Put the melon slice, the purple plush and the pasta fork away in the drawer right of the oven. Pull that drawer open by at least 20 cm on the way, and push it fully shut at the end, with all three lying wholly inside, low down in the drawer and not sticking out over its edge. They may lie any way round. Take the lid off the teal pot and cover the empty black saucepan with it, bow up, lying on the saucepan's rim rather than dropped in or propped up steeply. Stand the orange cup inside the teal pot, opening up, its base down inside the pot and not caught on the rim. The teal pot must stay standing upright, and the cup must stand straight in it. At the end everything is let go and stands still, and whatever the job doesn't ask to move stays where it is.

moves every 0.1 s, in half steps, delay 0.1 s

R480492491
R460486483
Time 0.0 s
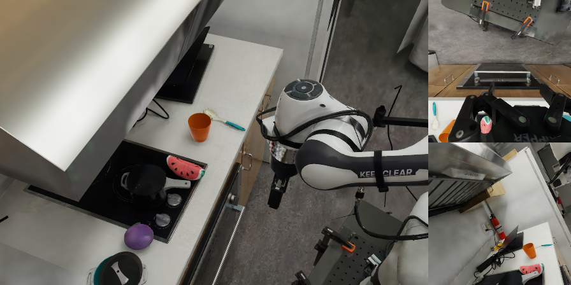C549 R541720392498600499464498407088e644627336

R413494465501514494500
R373504450502526490500
R340520441501534487500
R322532438498536484500
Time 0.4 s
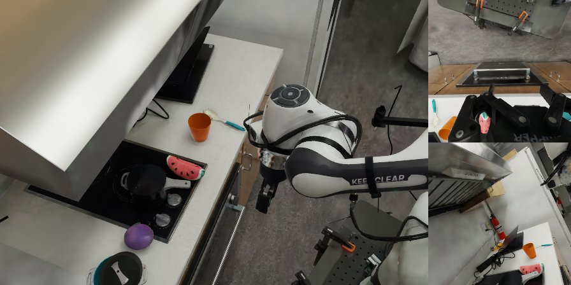C549 R532719388499600502459502409088e638625338

R314536436496536483500
R311536439495536485500
R308532440497534486500
R311528444498534484500
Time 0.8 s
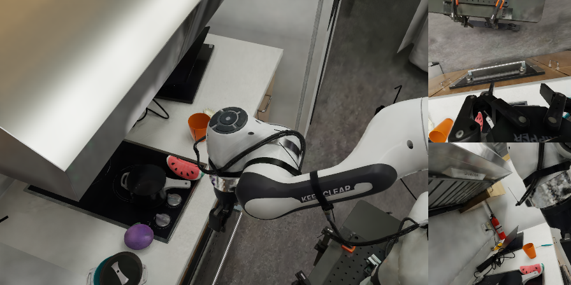C549 R509724377505600502445505417088e615621346

R313522444501534483500
R317516444500534480500
R317512444502534481500
R315510443502534481500
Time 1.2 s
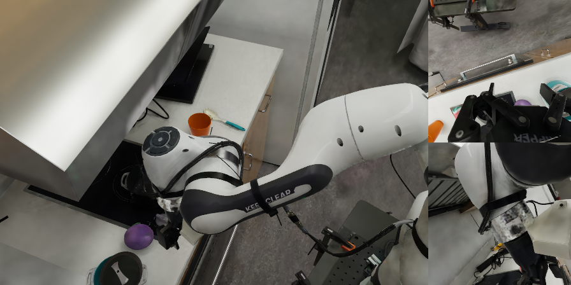C549 R484727367511599501433508426088e591625356

R321508446502534481500
R325506447502536481500
R342506457503536482500
R352502465504536484500
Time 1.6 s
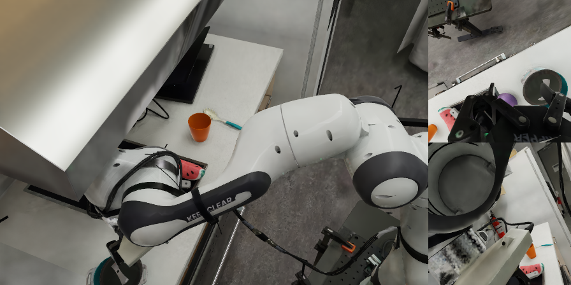C549 R462729357520598499424515437088e567639360

R363488479503528493500
R366468489503520503500
R374442501503514514500
R388426507503512519500
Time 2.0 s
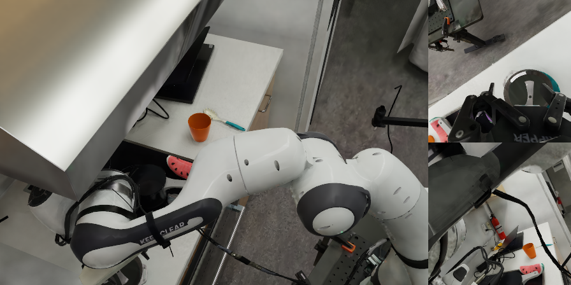C549 R452738350532595498421526444088e548658358

R418436513502512516500
R454468511502510510500e476548490
R479498508503508503500e487528495
R491512505503506499500
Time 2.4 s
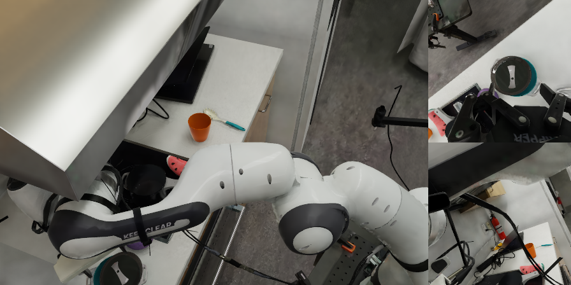C549 R441731351525597497418519447088e542669356

R495508502
R495502502e495510496
R495496502e497506497
R496494500
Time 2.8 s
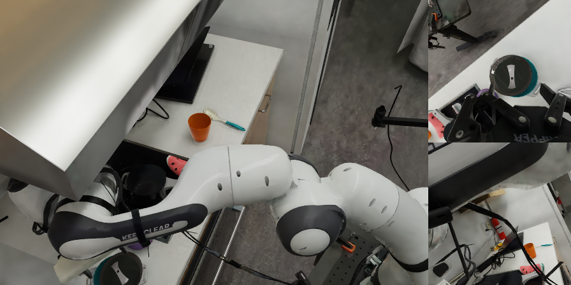C549 R440733351525597497417520447088e541671356

R498496499e499502497
Re501500498
hold
hold
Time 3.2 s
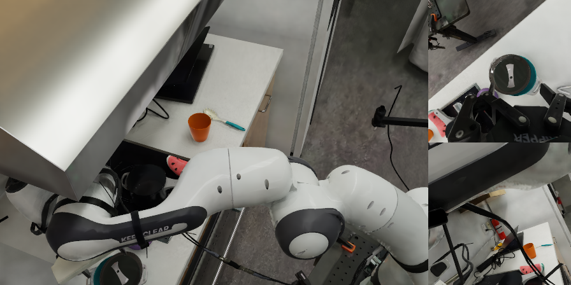C549 R440732351525597498417520449088e541672355

hold
hold
hold
hold
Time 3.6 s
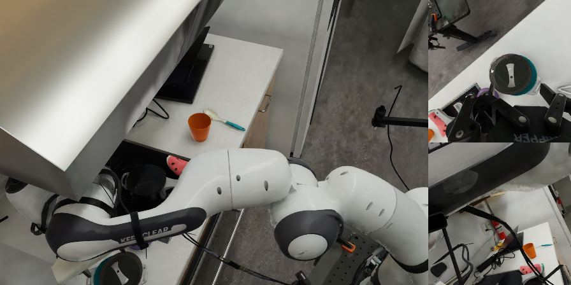C549 R440732351525597498416521449088e541672355

R511520500497490501460
R519542502495480502460
R525556502495480502460
R533556505495484502460
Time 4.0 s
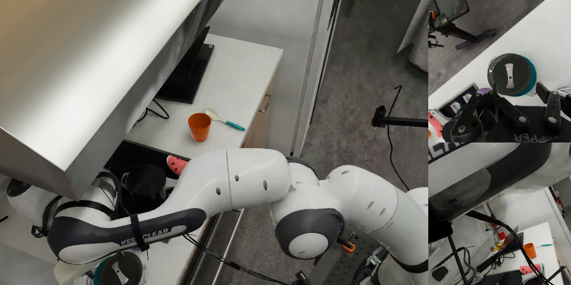C549 R439736351525597498418520447072e541671355

R533542503497490501460
R532528501497492501469
R529512497497492501478
R524502495497492501488
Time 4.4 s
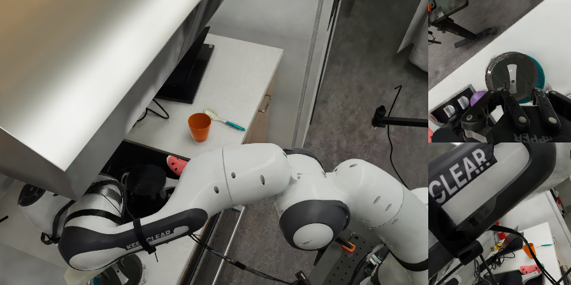C549 R441744352525597499419520445034e543667357

R519498495497492501500
R518500494497492503500
R513500495497494503474
R514500497495494502474
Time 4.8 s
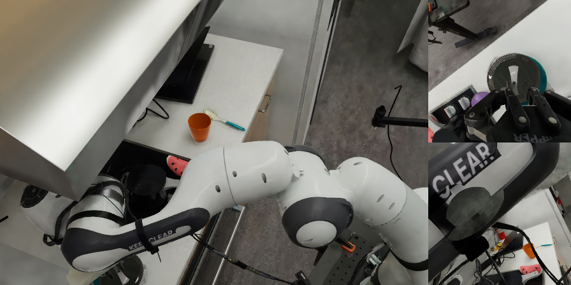C549 R442744352524597499419520444025e544665358

R519502497496494498477
R519508495497494497486
R518516494500496496487
R514518493500498496487
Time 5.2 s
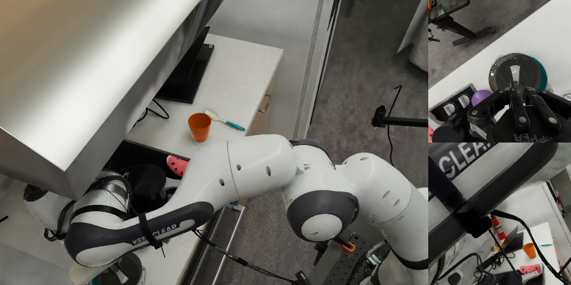C549 R443741352523597498420517442013e546662359

R509516495
R503508499
R501508498
R500508500
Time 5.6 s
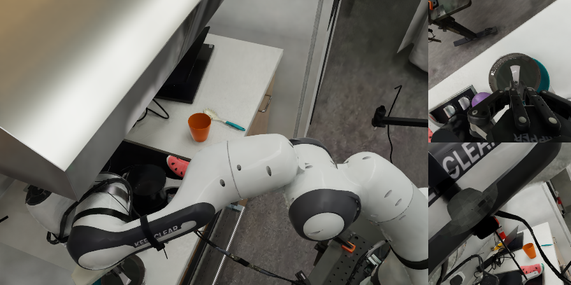C549 R444743352524597498421518442013e546661359

R500508500
R500508500
R500508500
R500508500
R500508500
R500508500
R500508500
R500508500
R500508500
R500508500
R500508500
R500508500
R500508500
R498484499
R496460498
R494444498
R488428497499502502490
R486430522
R490442548499504506490
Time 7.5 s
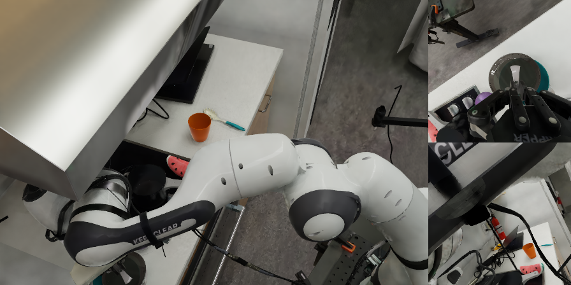C549 R445738352525597498421519442013e546661359

R499458595499510513490
R506468633497518516490
R516474661498522521490
R526478674498522521490
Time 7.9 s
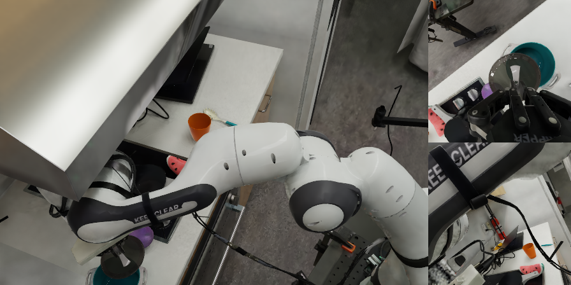C549 R444736364521598495417515446013e549659364

R531480672500522522490
R534482666500522522490
R531482652500522522490
R527482640500520522490
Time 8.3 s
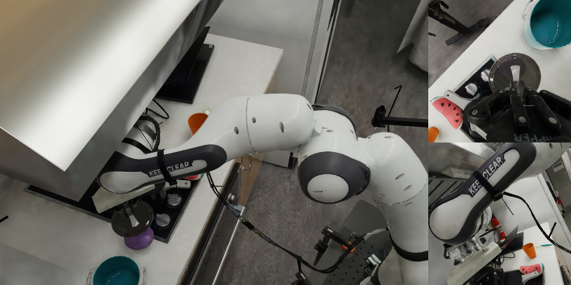C549 R447737392511599491410506457013e555653374

R523482619501514518490
R517482603503508514490
R512482575502504510490
R503482554504502506490
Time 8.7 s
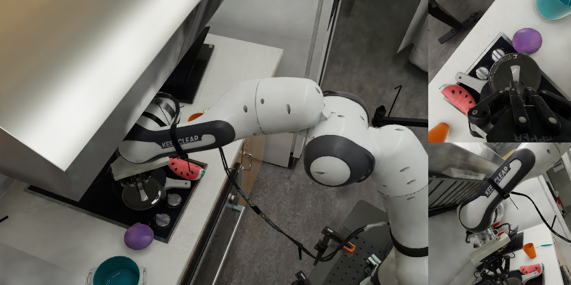C549 R451739411503599489406499465013e560651380

R498480530504500506490
R491480516504498506490
R488478508504498506490
R489478506502498505490
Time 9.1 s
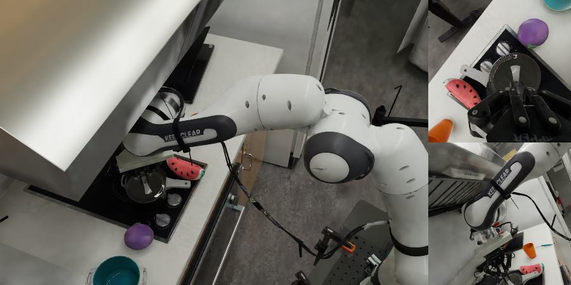C549 R452739416503599489406499465013e561651382

R489478506
R489478506
R491478505
R494480504
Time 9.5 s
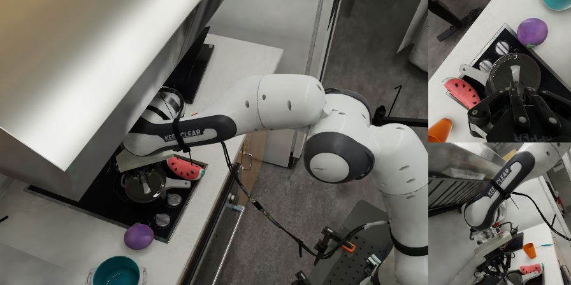C549 R452739416502599490406498465013e561651381

R497486503
R499492502
hold
hold
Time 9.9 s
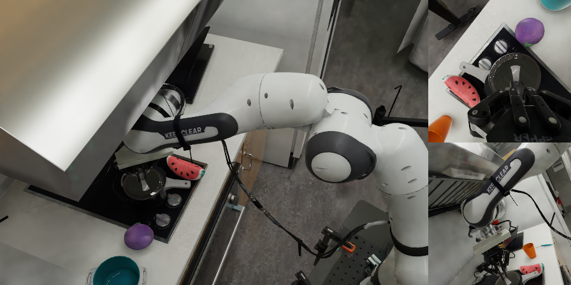C549 R451736416500600490407497464013e561650381

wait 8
R502508520
R504512541
R503518549
R499522548
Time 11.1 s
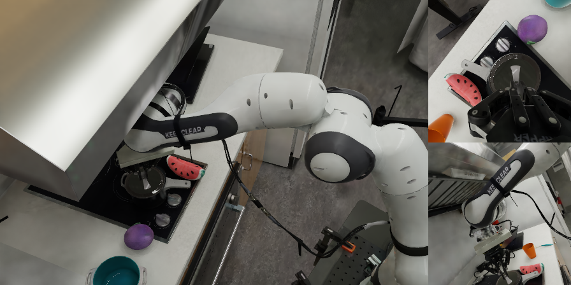C549 R452737419501600491407498465013e561650382

R496524535
R492524523
R490516513
R490508509
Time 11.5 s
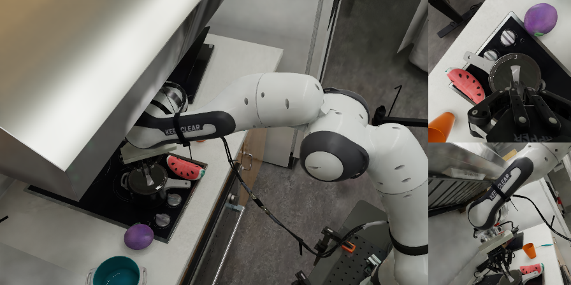C549 R453741424502600490407498465013e560653384

R491502507
R491500507
R491500507501500503514
R491500507501500503508
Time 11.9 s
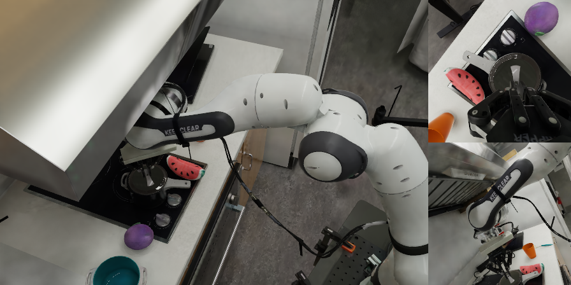C549 R453741424502600490407498465013e560653384

R491500505501500503508
R494502504
R494502504
R497502503
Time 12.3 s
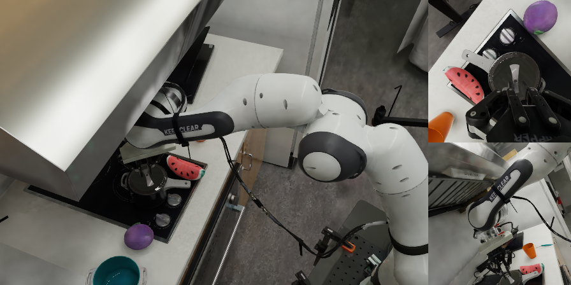C549 R452741425501600490406498465021e560654384

hold
hold
hold
hold
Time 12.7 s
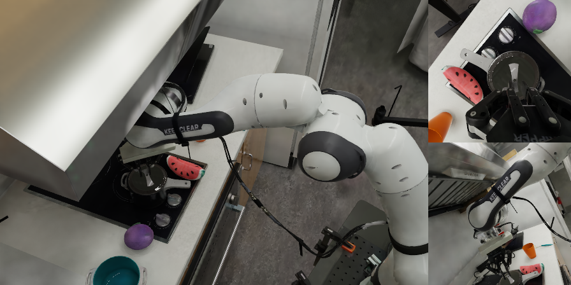C549 R451742425500600490406497465021e560654384

hold
hold
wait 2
R502474501
R503450499
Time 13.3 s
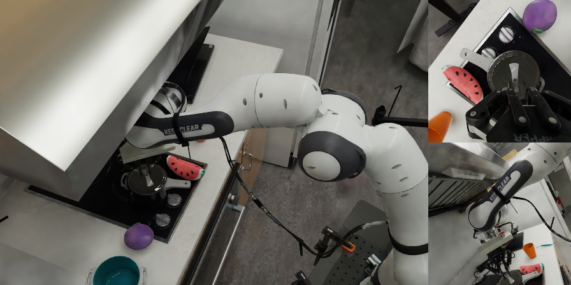C549 R451741425500600491407497464021e560654384

R503430499
R508418497499502497500
R534432506499504497500
R561452515
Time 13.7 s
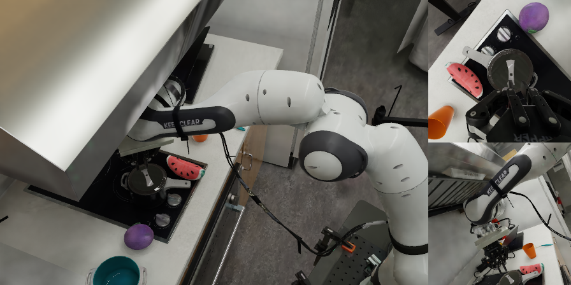C549 R450734426499600492407496464021e561652384

R606478532500512504500
R642496543500516511500
R673506548501522518500
R696510546500524522500
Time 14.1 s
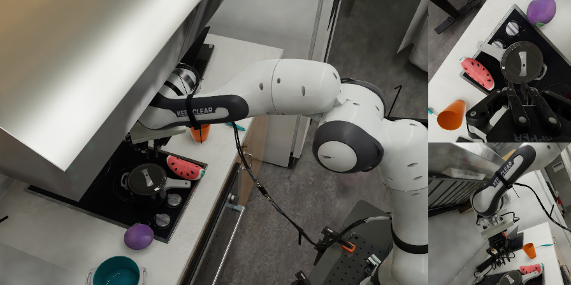C549 R459731434495600494405493469021e569645384

R706512542502526520500
R709514539502524520500
R702518540502524520500
R694522545502524520500
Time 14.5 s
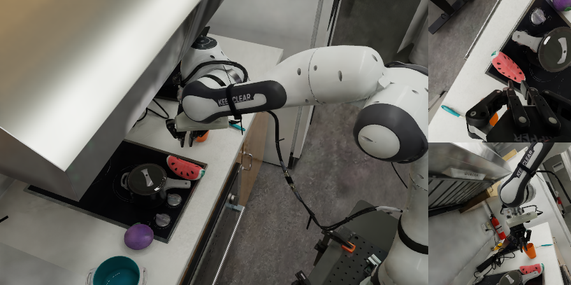C549 R484733446483599496404483479021e585633380

R682528558502524520500
R669532567504524521500
R655540579503524523500
R643544589503524523500
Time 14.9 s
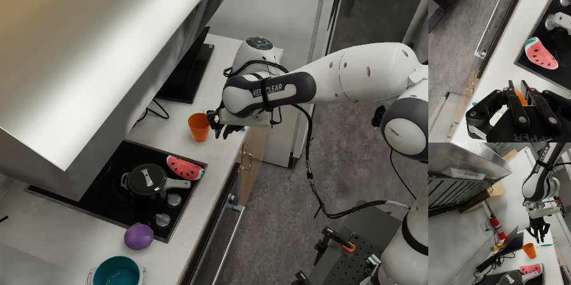C549 R509738459474596501404474489021e596627376

R630550599503526523500
R619554609503526523500
R601562621503524523500
R590570630502524520500
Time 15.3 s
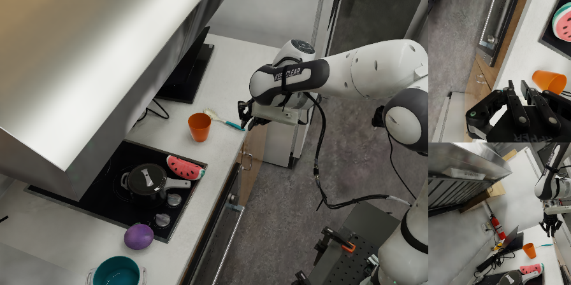C549 R528745475463593507407463500021e600628380

R579576642502522520500
R568576653504522521500
R563578659504522521500
R561580663504524521500
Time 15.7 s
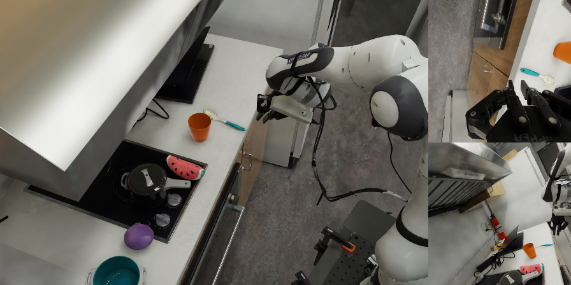C549 R542755494456589512411454509021e600634392

R560580665503524523500
R560580667505524524500
R557578668506524527500
R555576667505526528500
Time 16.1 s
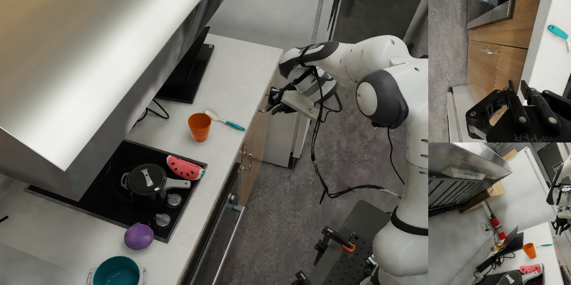C549 R553767516450584520417447517021e601646408

R547572655505524530500
R540566645505524528500
R531558626504516521500
R522550612502510516500
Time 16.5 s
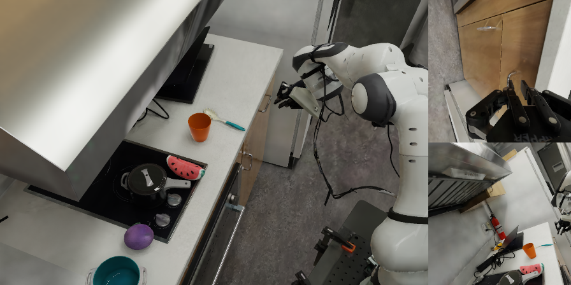C549 R562778536444578528426438525021e606662421

R502540588502504512500
R490536570501504509500
R479534550
R474534537
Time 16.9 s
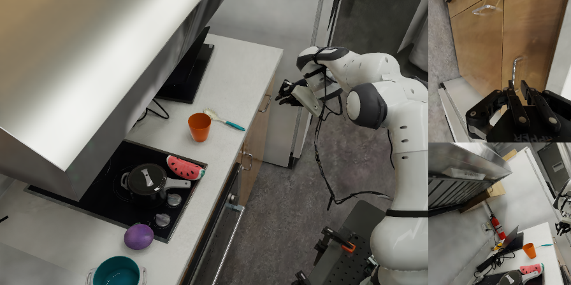C549 R564784547441575531429434525021e608674427

R476522525
R484512517
R490504513
R498500510
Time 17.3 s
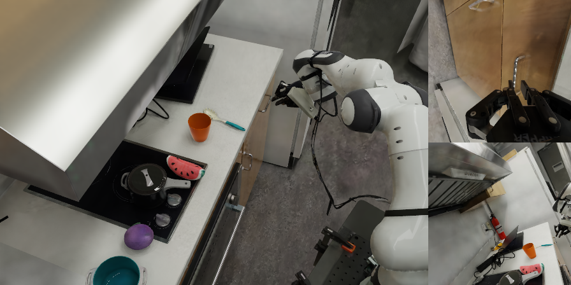C549 R561788550440574531430433525021e607680429

R499498508
hold
hold
hold
